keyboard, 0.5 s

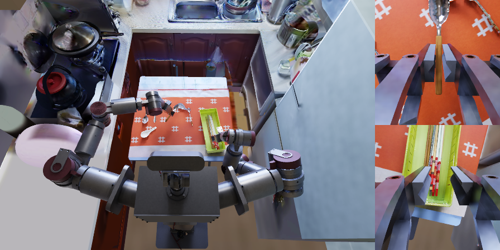R 193 1091 531, 2 90 44, 96 -15 25, 27. L -101 1144 720, 19 94 29, 85 -1 -52, 9. Camera 1222, 1 87 49, 100 -1 0

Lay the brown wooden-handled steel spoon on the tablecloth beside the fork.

L> a37 f5 w23 q29 x9
